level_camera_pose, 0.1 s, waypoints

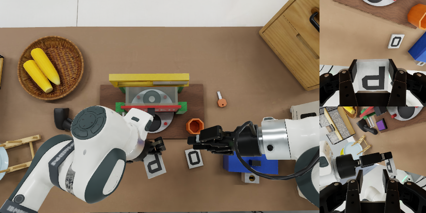R 89 567 -27, -86 50 -7, 48 77 -41, 37. L -36 685 -70, 29 92 -26, 92 -18 35, 60. Camera 870, -1 99 13, 100 1 0
R522642243414550493548577459037 L491671232529592474592482535060

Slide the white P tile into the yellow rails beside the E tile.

R522642243414550494548578460037 L499661241538586465588478541020
